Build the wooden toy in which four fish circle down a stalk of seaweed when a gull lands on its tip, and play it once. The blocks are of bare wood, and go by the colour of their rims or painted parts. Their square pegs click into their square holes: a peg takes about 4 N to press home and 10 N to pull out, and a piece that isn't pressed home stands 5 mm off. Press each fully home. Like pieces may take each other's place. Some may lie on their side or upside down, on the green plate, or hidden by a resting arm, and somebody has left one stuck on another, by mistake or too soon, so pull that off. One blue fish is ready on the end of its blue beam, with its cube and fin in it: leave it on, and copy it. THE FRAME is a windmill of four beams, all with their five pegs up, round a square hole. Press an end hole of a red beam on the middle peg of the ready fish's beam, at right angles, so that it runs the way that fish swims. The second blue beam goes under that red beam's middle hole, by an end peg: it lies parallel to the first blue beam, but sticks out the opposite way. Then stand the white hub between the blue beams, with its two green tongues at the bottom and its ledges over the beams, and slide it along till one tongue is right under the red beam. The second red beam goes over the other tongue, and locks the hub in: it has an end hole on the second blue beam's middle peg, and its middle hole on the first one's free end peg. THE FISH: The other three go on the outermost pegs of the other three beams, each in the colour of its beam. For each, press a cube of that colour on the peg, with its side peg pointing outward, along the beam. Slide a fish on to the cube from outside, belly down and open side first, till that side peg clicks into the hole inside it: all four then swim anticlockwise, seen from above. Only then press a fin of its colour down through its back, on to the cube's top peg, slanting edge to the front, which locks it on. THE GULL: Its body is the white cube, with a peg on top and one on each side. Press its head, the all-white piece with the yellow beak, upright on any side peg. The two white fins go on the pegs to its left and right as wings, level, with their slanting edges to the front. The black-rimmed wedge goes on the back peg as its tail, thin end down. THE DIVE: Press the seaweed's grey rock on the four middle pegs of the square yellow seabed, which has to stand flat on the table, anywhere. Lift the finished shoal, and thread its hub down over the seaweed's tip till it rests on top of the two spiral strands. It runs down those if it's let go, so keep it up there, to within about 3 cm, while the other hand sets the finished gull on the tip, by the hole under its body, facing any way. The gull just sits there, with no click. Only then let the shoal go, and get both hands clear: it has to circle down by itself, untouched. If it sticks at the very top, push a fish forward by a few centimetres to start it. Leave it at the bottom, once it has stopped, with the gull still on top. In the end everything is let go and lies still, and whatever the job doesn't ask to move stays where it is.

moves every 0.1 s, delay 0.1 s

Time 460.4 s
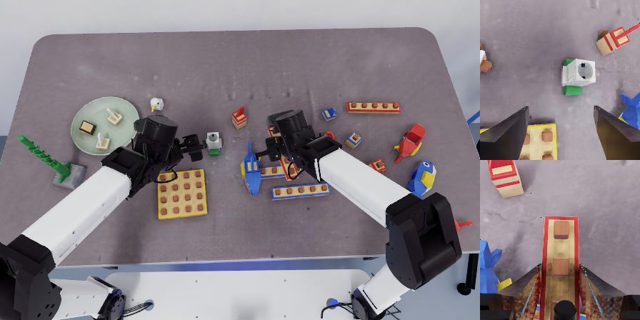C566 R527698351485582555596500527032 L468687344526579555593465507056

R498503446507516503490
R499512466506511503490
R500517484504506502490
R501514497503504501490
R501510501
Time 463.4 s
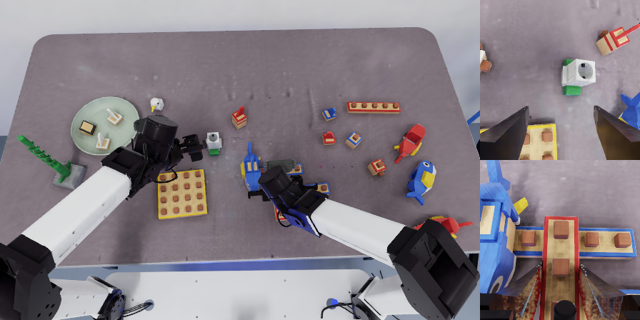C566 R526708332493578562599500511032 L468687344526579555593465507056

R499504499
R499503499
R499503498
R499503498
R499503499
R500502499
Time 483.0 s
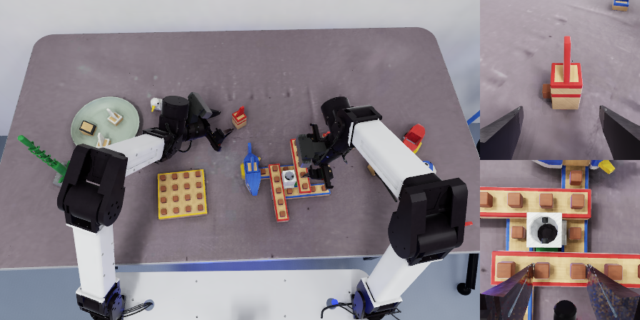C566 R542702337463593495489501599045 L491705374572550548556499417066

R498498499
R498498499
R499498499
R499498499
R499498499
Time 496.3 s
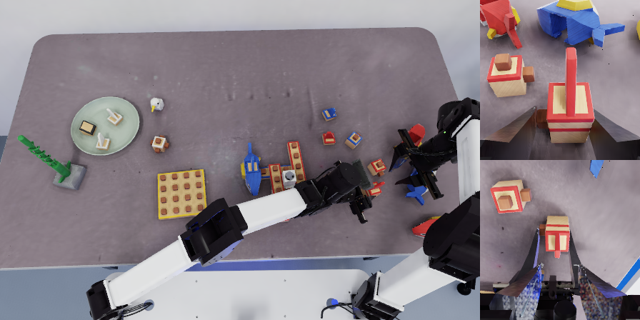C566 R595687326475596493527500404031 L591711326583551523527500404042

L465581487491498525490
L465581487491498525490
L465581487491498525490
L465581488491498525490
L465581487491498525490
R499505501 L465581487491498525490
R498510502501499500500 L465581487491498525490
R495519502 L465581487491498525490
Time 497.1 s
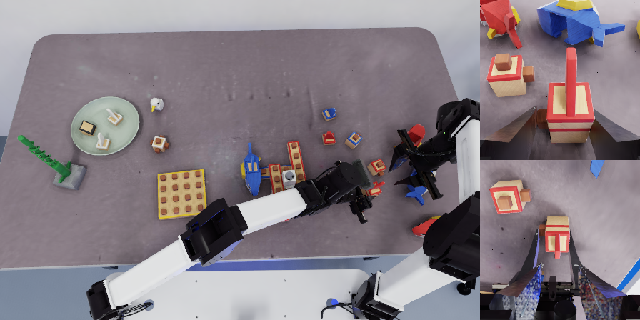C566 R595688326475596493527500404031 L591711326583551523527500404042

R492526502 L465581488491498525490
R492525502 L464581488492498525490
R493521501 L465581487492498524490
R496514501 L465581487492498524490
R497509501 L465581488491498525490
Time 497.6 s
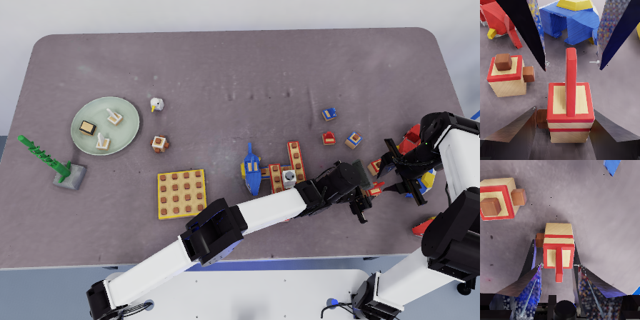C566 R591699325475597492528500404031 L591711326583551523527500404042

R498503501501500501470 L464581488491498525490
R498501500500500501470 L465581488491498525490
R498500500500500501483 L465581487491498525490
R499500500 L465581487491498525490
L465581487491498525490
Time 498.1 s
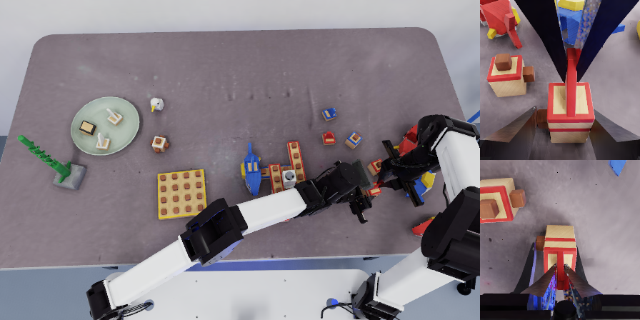C566 R591701325475597493528500404006 L591711326583551523527500404042

L465581487491498525490
L465581487491498525490
L465581488491498525490
L465581488491498525490
L465581487491498525490
R497497500500500502496 L465580487491498525490
R496494500501501503496 L465580488491498525490
R494492501501501504496 L465581488491498525490
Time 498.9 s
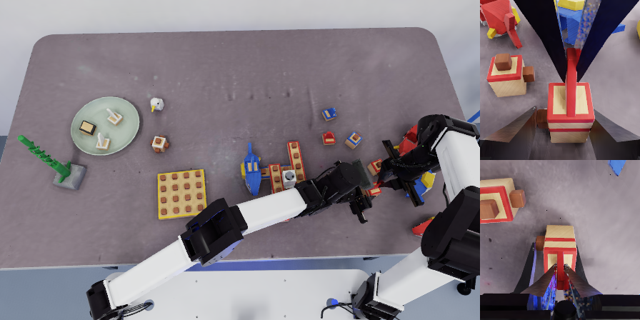C566 R591701325475597493527500404006 L591711326583551523527500404042

R492490501502501505496 L465581487491498524490
R491488501502501505496 L465581487491498525490
R490487501502501506496 L465581487491498525490
R489486501503501506496 L464581487491498525490
R489486501503501507496 L464581487491498525490
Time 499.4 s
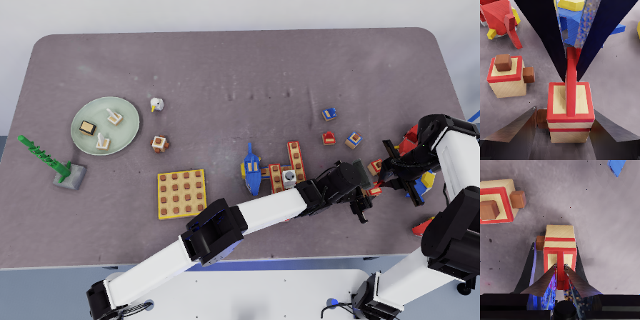C566 R591700325475597493527500404006 L591711326583551523527500404042

R488486502503501507496 L464581487491498525490
R488486502503501507496 L464581487491499525490
R490495502502500505496 L464581487491499525490
L465581486491499526490
L465581486491499526490
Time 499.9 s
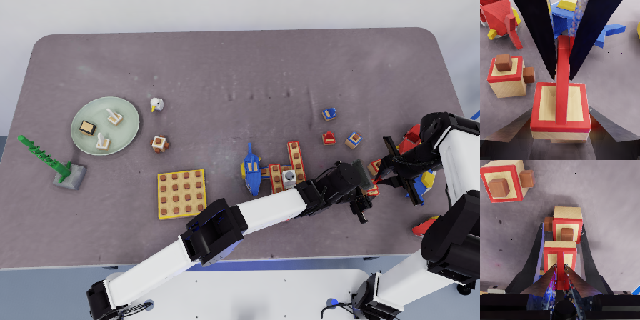C566 R588696326468595496526504404006 L591711326583550523527500404042

L464581486491499525490
L464581486491499525490
L465581486491499525490
L464581486491499525490
L464581486491499525490
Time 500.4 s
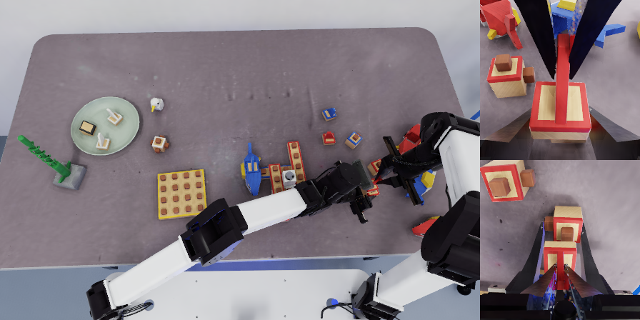C566 R588696326469595496526505404006 L591711326583550523527501404042

R501497500 L471568488493499521490
R500494499499500500496 L477555490494499517490
R500488498 L486533493497500511490
R500484498 L495512497499500504490
R500486498 L498505499500500502490
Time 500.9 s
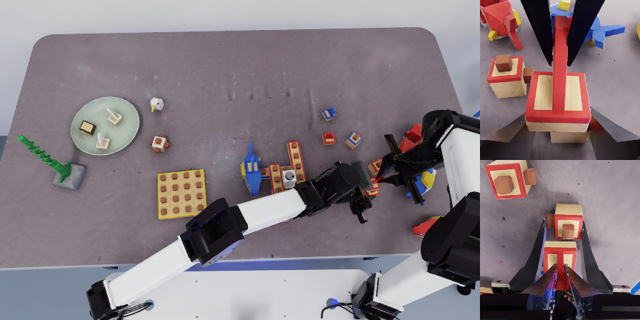C566 R588693326469595496526505404006 L591711326584549524527501404042

R500490499 L502497501501501500490
R500495499 L502499501
R501498499
L499505499
L498507499
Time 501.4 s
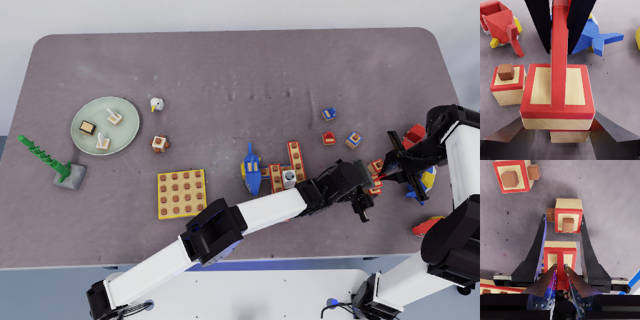C566 R588690326469595496526505404006 L591709326584548524527501404042

L498507499
L499505499
L499504499
L500502500
hold
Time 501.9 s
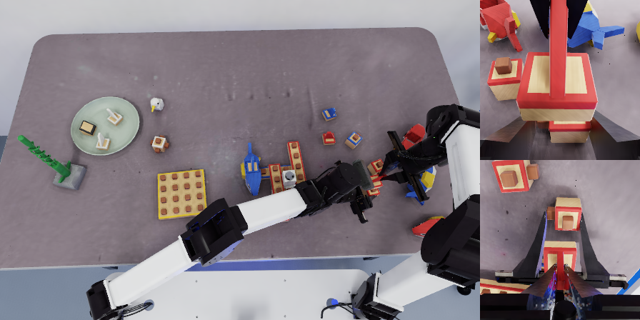C566 R588690326469595496526504404006 L591711326584550523526502404042

hold
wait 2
L500499500500500500517
L500499500500500500517
L500499500500500500515
hold
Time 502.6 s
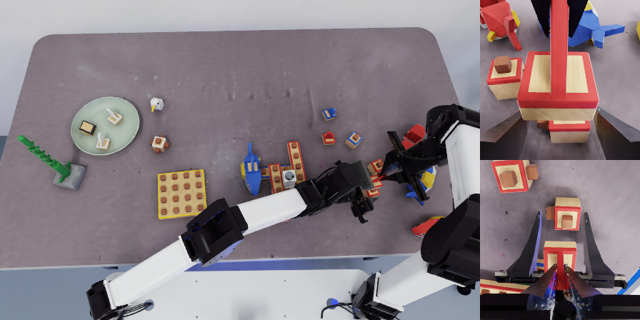C566 R588690326469595496526504404006 L591711326583550523526502403056

hold
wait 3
R500497509500505499496 L496497500
R500495518499510498496 L492494500
R500495539499519498496 L479487497498498501500
R499495554498526497496 L467481495495496502500
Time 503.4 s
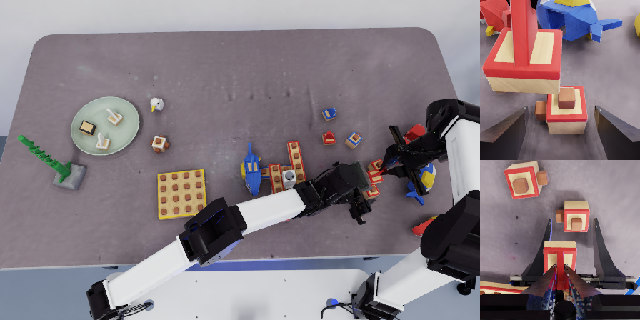C566 R588689331470595498520504402006 L588711324582552523526501403058

R499500567498530498496 L451475500486487507506
R499504571499532498496 L440473505478480512506
R500512570499533499496 L429476509471471517500
R500515570499532500496 L423481510467466520500
R500523563499528501496 L418487509466462522500
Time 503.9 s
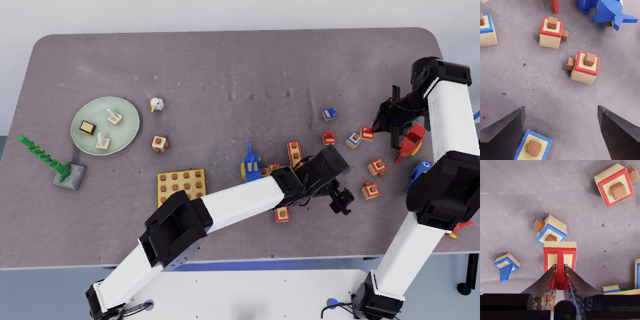C566 R588690364475596510476504403006 L564698325567571524551481416063

R500529553498524501496 L417487508467460523500
R500532533497515501496 L417487508470458523500
R500532517497509501496 L417488507472457524500
R500526507498504501496 L421494507476458524500
R500521505 L424499507479460524500
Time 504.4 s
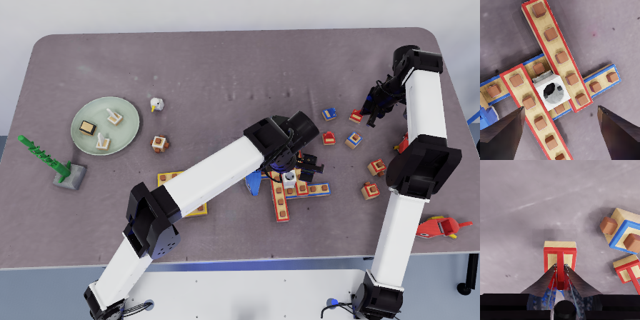C566 R588703382477596513452501412006 L529689331527595514594477474063

R500516502 L444502506486471518500
R500511501 L462503506491481512500
R500503502 L481502503496491507500
L491502499498496504500
L495501498500498503500
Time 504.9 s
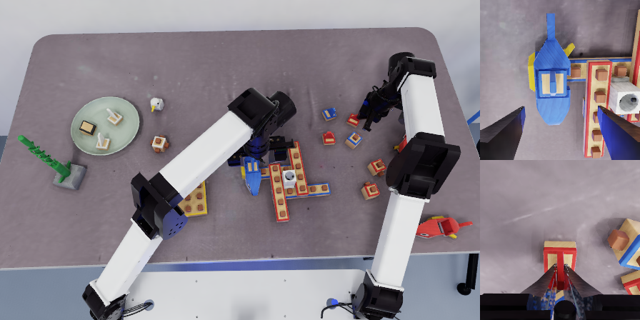C566 R588709382477597512452500412006 L511689334506600502599494510063

L496500499
L496499500
L496499501
L497499500
L497499500
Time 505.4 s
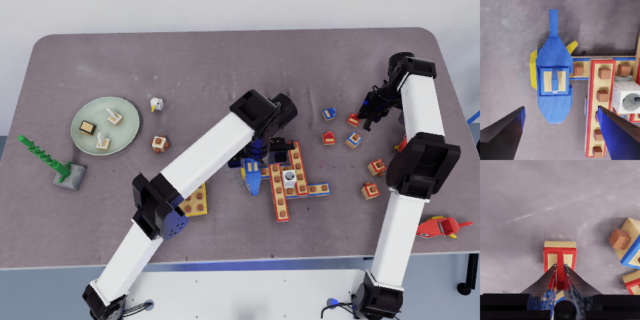C566 R588709382477596513451500413006 L511690334504600502599496511063

L498500500
hold
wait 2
R500500500500500500518
R500500500500500500518
R500499499500500500513
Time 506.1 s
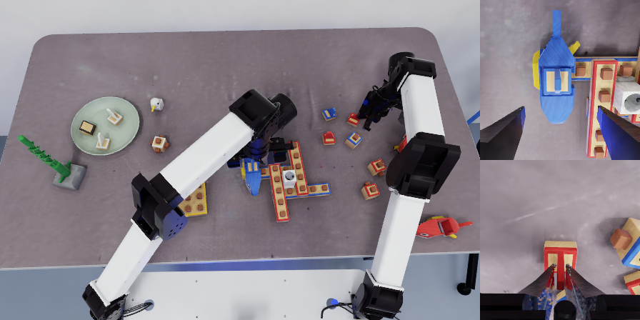C566 R588709382477596513451501413015 L511690334503600502599497511063

hold
hold
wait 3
L501505501
L501510501
L501519502499500501500
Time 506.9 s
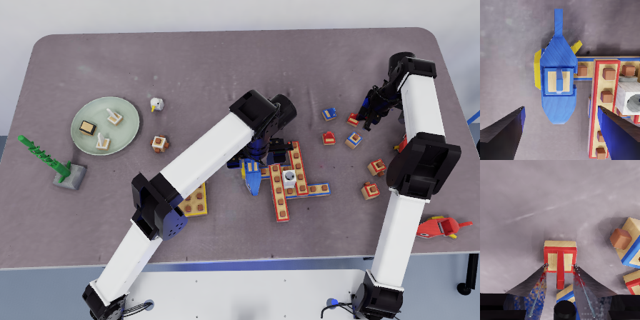C566 R588709382477596514451501413022 L510691333502600501599498511063

L501525502499501501500
L501526501
L501523501499501500500
L502513502
L501508501
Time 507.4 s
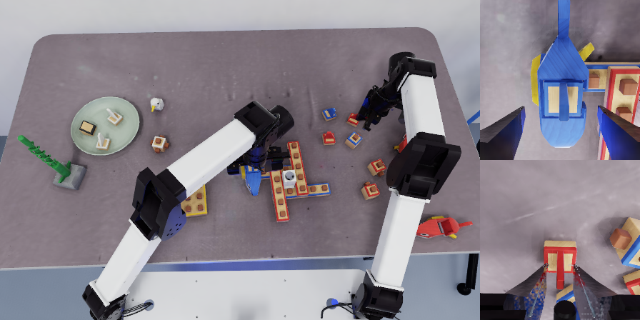C566 R588709382477596514451501413022 L510702333500600499599500512063

L501503500500500500460
L502500500500500499460
L499508498498501502460
L496518495496501504461
L496517496496501504461
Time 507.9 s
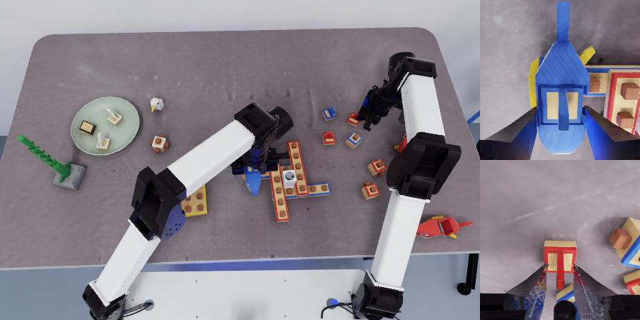C566 R588709382477596514451501413022 L510703334500600499599500512040

L497516496497500503461
L497515496497500503490
L497515496497500503490
L496515496496501503490
L497515496496501503490
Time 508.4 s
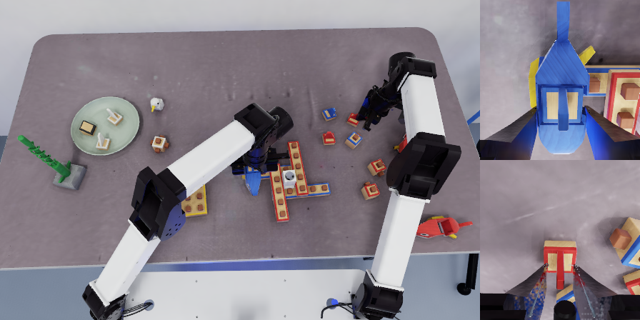C566 R588709382477596514451501413022 L510703334500600500599500512040

L497515496496500503490
L497515496496500503490
R501496499 L497515496497500503490
R502493497499499500500 L496515496497501503490
R503482494499496499500 L497516496497501503490
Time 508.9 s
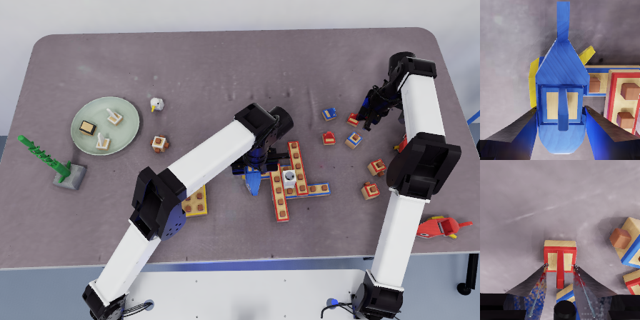C566 R588708382477596514451501413022 L510703334500600499599500512040

R504475491499493498500 L497515496496501503490
R504480486500482495500 L497515496496500503490
R502487483501471491500 L497515496496500503490
R498495480502459488534 L497515496497500503490
R494498479503451486534 L496515496497500503490
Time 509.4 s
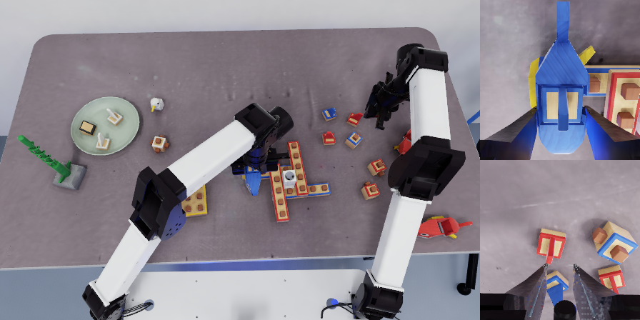C566 R590699377481598510475505403028 L510703334500600499599500512040

R491502480502447486522 L496515496496501503490
R492502481502446487505 L497516496496501503490
R494502481500450489500 L497515496496500503490
R494501483499453490500 L497515496496500503490
R495501488499466493500 L497515496497500503490
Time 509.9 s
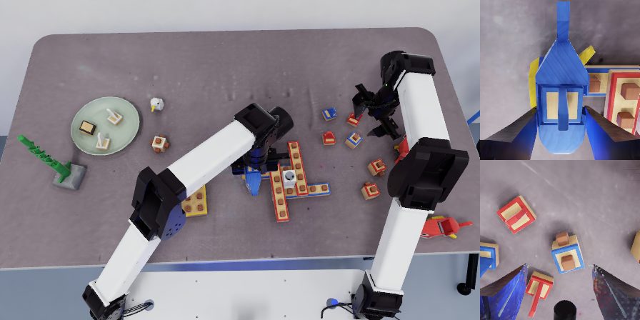C566 R586699367494600500550503414056 L510703334500600499599500512040

R496500492500477495500 L497515496497501503490
R499500498501489497500 L497515496497501503490
R501499501501495498500 L497515496496501503490
R500500502 L496515496496500503490
L496515496496500503490
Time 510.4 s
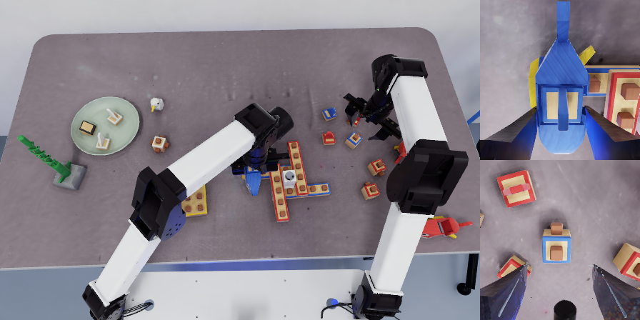C566 R584699363499600498571500430056 L510703334500600500599500512040

L497515496497500503490
L497515496497500503490
L497515496496500503490
L496515496496501503490
L496515496496501503490
L497515496497500503490
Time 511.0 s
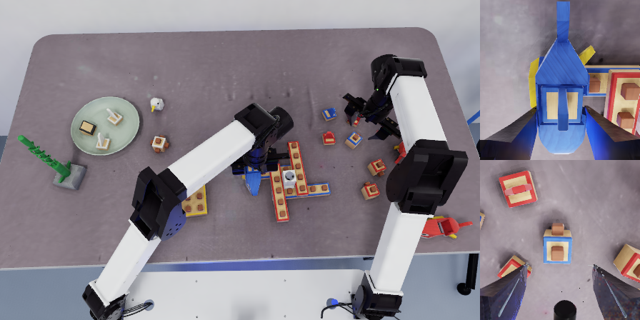C566 R584699364499600499572500430056 L510703334500600500599500512040

R500505502 L497515496496500503490
R500510503502500500500 L496515496496500503490
R499521503 L496515496497501503490
R499527503 L497515496497501503490
R499525503 L497515496496500503490
R499523502500500501500 L496515496496500503490
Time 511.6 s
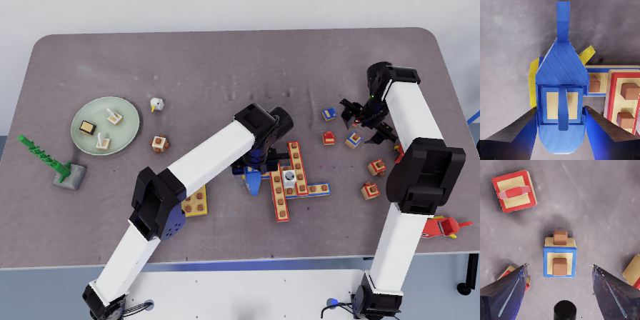C566 R584706364500600500572500430056 L510703334500600500599500512040

R500518500 L497515496496500503490
R499514499 L497515496496500503490
R499508499499500501460 L497515496497500503490
R499504500499500501460 L496515496497501503490
R500503499499500501460 L496515496497501503490
